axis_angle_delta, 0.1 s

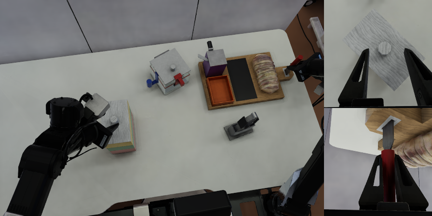R 451 -460 73, 53 28 -80, -50 86 -3, 17. L 298 181 218, 47 -48 -74, -72 -70 0, 49. Camera 71 65 922, 32 -5 -95, -15 -99 0

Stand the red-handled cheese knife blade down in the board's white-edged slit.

right position: 0.0 0.0 -0.1; rotation: -0.32 -0.94 0.10 0.1; gripper: 4.0
left position: 0.4 -0.3 -1.8; rotation: -0.09 0.25 0.96 0.1; gripper: 5.0
